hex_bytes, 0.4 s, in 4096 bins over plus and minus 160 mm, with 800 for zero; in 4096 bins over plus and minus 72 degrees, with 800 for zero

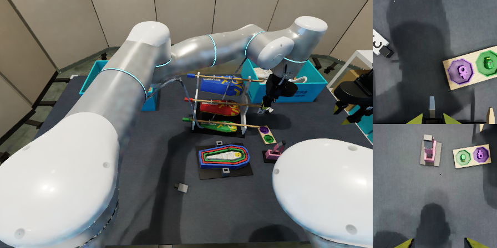R 549 463 391, 0 100 0, -1 0 100, 47. L 375 608 581, -1 100 -1, -13 -1 -99, 17. Camera 736, 0 79 61, 100 0 0

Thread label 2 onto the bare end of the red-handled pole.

80080080080080080071573B7FD805800800800FFF
